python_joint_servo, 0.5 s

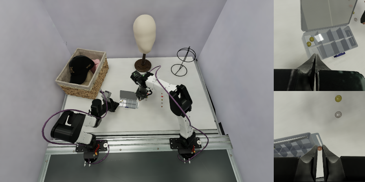R joints 40 119 98 -63 7 68, 310 -24 61, 16 -1 -99, -47 -88 -6, 9. L joints -16 83 9 54 23 -16, 283 145 40, 72 -61 -32, -50 -78 38, 0. Camera -170 16 945, 53 -1 -85, -3 -100 0
right.servo_j([0.696, 2.081, 1.719, -1.097, 0.119, 1.192])
right.gripper.move(0.009)
left.servo_j([-0.277, 1.443, 0.160, 0.934, 0.410, -0.273])
left.gripper.move(0.000)

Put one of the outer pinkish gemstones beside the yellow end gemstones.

right.servo_j([0.912, 2.151, 1.788, -0.819, 0.301, 1.214])
right.gripper.move(0.000)
left.servo_j([-0.271, 1.447, 0.161, 0.869, 0.396, -0.267])
